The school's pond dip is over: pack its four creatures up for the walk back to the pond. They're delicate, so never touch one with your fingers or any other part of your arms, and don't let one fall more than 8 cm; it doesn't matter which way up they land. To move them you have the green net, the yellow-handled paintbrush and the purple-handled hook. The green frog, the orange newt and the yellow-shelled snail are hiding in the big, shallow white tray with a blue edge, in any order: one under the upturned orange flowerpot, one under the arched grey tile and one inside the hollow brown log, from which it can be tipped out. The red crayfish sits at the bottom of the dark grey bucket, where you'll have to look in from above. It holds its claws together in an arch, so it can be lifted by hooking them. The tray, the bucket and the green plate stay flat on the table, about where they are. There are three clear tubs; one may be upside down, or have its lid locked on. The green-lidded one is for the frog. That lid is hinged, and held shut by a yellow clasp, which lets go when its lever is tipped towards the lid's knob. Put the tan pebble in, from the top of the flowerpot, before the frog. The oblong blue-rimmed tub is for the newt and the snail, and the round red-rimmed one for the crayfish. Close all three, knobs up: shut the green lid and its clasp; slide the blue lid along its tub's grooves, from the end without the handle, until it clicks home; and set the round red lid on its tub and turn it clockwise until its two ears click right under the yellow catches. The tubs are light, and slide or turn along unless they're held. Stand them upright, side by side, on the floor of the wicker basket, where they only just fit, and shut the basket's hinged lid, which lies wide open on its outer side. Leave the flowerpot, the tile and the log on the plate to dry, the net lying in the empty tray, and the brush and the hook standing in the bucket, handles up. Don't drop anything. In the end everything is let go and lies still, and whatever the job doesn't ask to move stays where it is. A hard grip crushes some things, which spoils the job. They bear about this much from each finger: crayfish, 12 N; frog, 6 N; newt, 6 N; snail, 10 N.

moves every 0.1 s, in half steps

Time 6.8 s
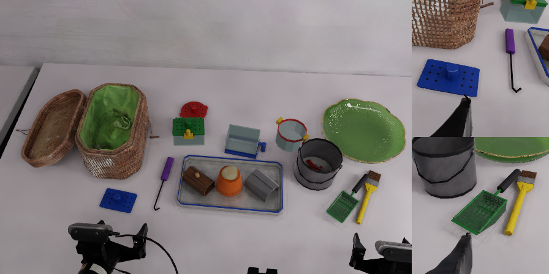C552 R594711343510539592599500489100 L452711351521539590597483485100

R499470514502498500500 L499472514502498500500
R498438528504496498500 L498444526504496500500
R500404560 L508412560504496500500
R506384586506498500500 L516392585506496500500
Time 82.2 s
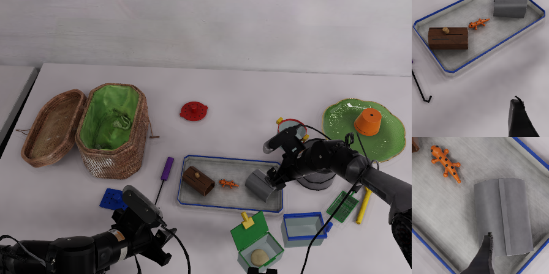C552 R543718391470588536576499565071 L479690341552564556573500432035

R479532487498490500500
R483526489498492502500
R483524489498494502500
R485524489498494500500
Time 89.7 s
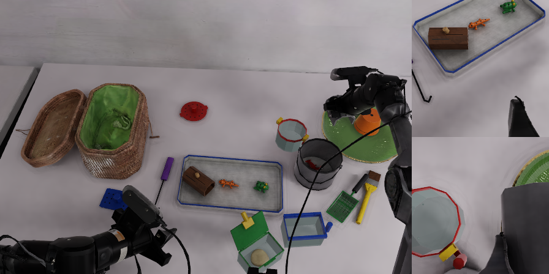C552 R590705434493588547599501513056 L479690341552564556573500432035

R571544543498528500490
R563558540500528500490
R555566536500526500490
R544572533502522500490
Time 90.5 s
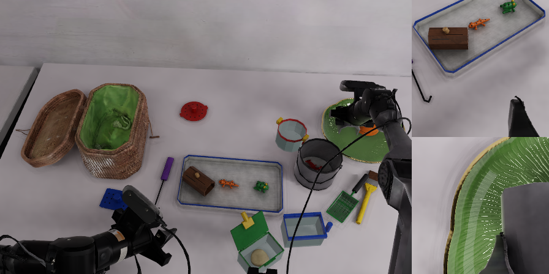C552 R602727442503589546600501492056 L479690341552564556573500432035

R511560507
R508540505
R508516503502502500514
R508504505504502500512
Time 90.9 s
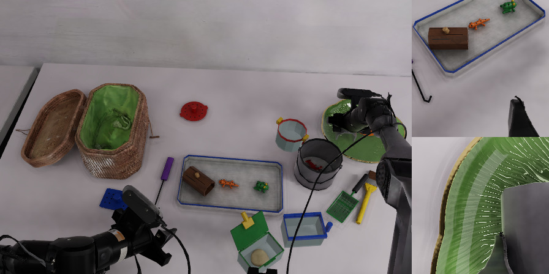C552 R602734443503589546600501491061 L479690341552564556573500432035

R508502503502502498510
R508504501
R508504501
R508502501
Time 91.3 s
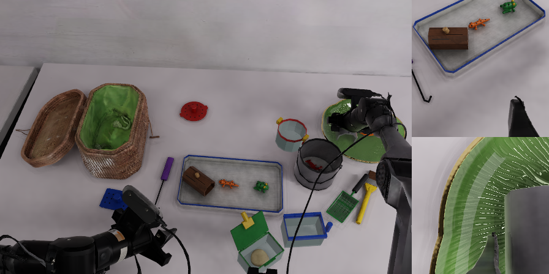C552 R602734443504589546600501491066 L479690341552564556573500432035

R503468482
R498436464
R473406454504488502500
R447386454506474502500
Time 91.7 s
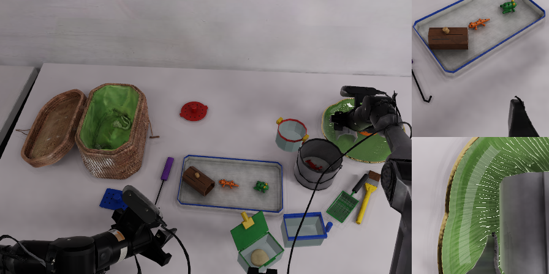C552 R602725438503588547600500493066 L479690341552564556573500432035

R425406457506468502500
R413434458506468504500
R407456460504470504500
R407470460504474504500
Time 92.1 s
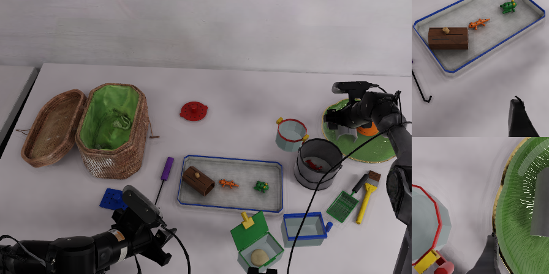C552 R590715431494587549600501509066 L479690341552564556573500432035

R407474464506476504500
R407476466508478503500
R434480478506484504500
R434484476506486504500
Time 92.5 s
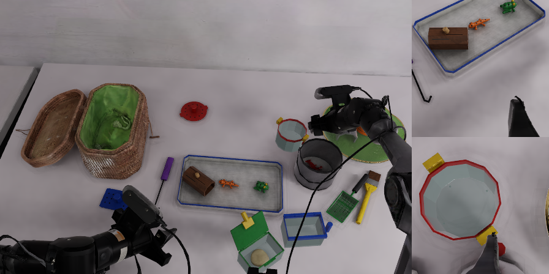C552 R578713426488586550598502519066 L479690341552564556573500432035

R426486473506486504500
R415488466506484502500
R432486477506486502500
R434486474506486504500
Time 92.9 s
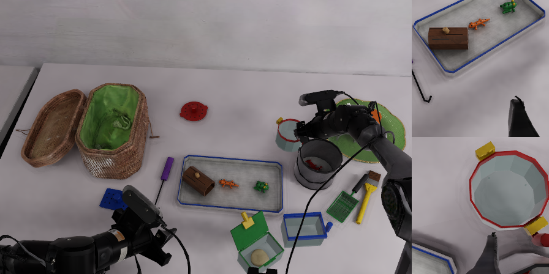C552 R567713421484585550596502527066 L479690341552564556573500432035

R430486471506486504500
R417488466506484504500
R434488474504488504500
R434488474504488504500
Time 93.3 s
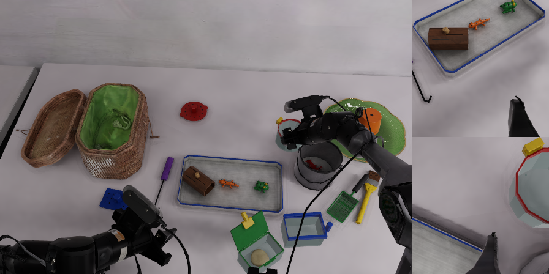C552 R557713417479584550594502535066 L479690341552564556573500432035

R430488471504488504500
R419488465506486504500
R436488474506488502500
R438488474506488502500
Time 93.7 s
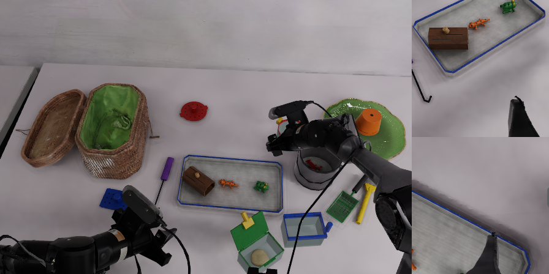C552 R546713412475583550591503541066 L479690341552564556573500432035

R432488471506486502500
R421488465506484502500
R438488472504488502500
R438488472504488502500
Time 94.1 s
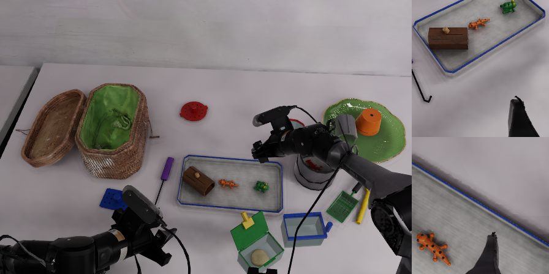C552 R536713407471582549588503547066 L479690341552564556573500432035

R432488469506486504500
R421490465506484504500
R438490472504488502500
R438492472504486502500
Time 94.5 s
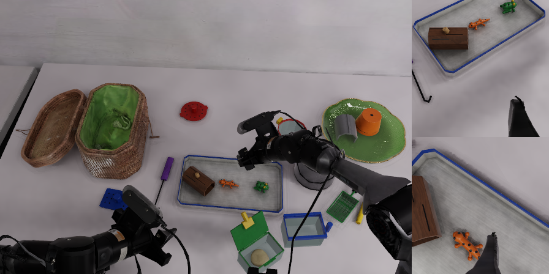C552 R525713402467581548584503553066 L479690341552564556573500432035

R432496471506484502500
R420500467506482504500
R436500476504486504500
R438514476504484502496
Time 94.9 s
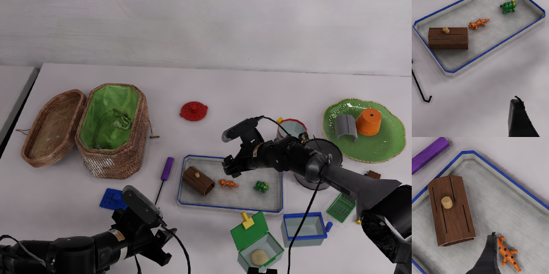C552 R516713398462580547580502560066 L479690341552564556573500432035

R432522473504482502500
R428524473504480502500
R438520474504482502500
R452524479504484502500
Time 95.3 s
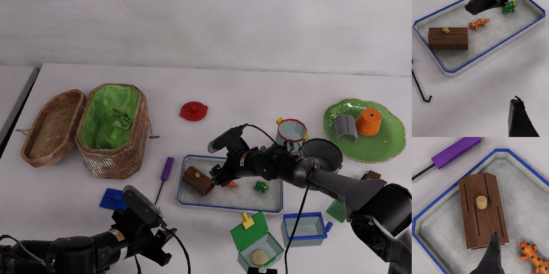C552 R507717394458579545574501567063 L479690341552564556573500432035

R461524485504486504500
R467528486502486502500
R471530486502486500500
R475526486502488500500
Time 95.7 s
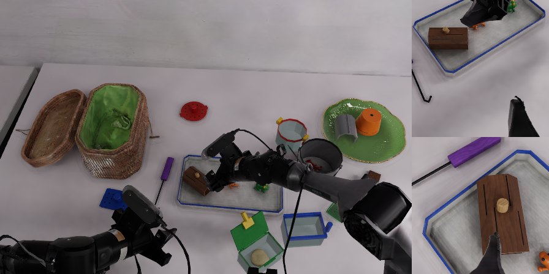C552 R503720393454577544569500572063 L479690341552564556573500432035

R479522487500490502500
R479518487500492502500
R481516489500492502500
R481516489500494500500
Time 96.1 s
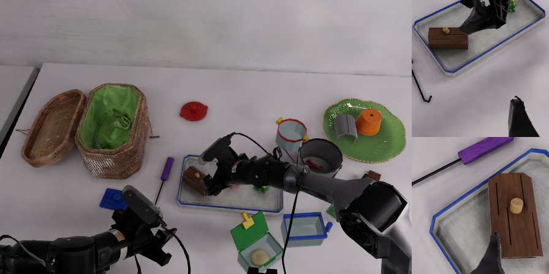C552 R500723392452577542566500575063 L479690341552564556573500432035

R483516489500494500500
R487512491
R489508493
R491506493
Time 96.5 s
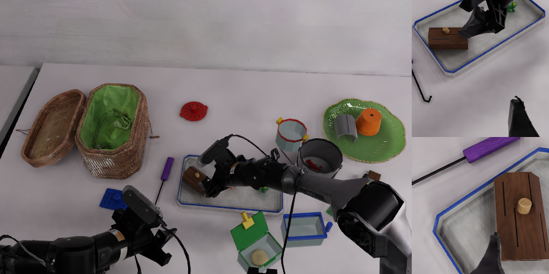C552 R499724391451577542565500576063 L479690341552564556573500432035

R493506492
R493506492
R493506492
R496504494
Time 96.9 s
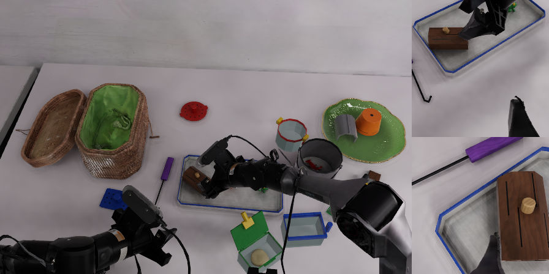C552 R499724391451577542565500576063 L479690341552564556573500432035

R498502496
hold
hold
hold
R490516507
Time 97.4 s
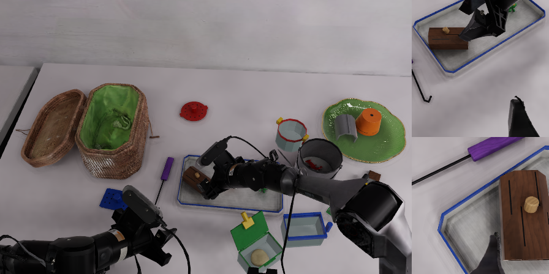C552 R499725390451577541564500577063 L479690341552564556573500432035

R485530511
R479536515
R483522513
R483512515
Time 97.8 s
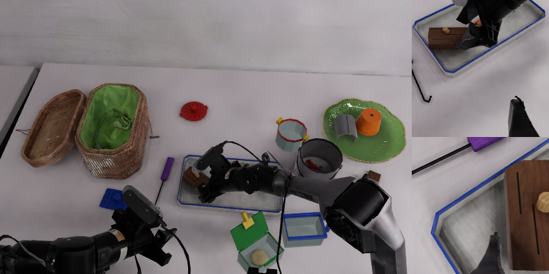C552 R497731391452578540564500577063 L479690341552564556573500432035

R483506515
R483506515
R485506513
R487506513
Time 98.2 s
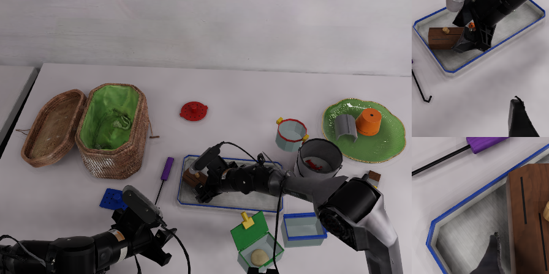C552 R495734393452578540564500577063 L479690341552564556573500432035

R487504513
R489500511
R491498511
R491498509
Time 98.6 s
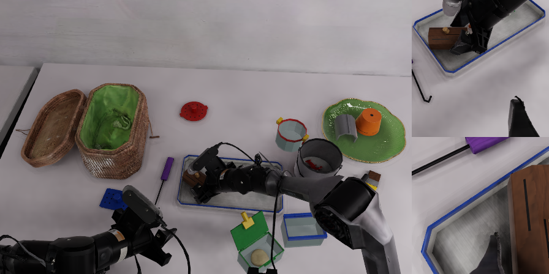C552 R494736394452578540564500577063 L479690341552564556573500432035

R493496509
R492494507
R494490506502500502489
R494490506502500502489
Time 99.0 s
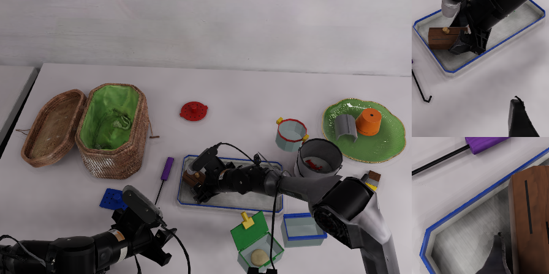C552 R494736394452578540564500577056 L479690341552564556573500432035

R494490506502500502494
R496490504
R496494504
R498496502
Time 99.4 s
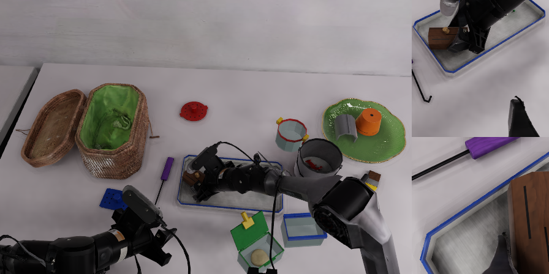C552 R493736394451577541564500577053 L479690341552564556573500432035

R498496502502500500460
R500498500500500500460
R500500500500500500460
R500500500500500500460
